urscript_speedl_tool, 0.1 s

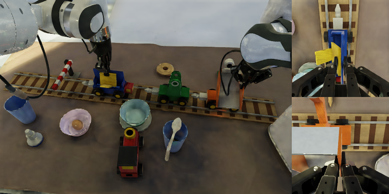R 331 544 492, 1 100 6, 99 0 -16, 5. L -174 581 612, -1 100 -3, 18 3 98, 16. Camera 705, -2 77 63, 100 3 0

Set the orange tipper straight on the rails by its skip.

speedl(in_tool([-0.002, 0.000, 0.003, 0.00, 0.00, 0.00]), a=5) # right
rq_move(255) # right
speedl(in_tool([0.000, 0.000, 0.000, 0.00, 0.00, 0.00]), a=5) # left
rq_move(255) # left
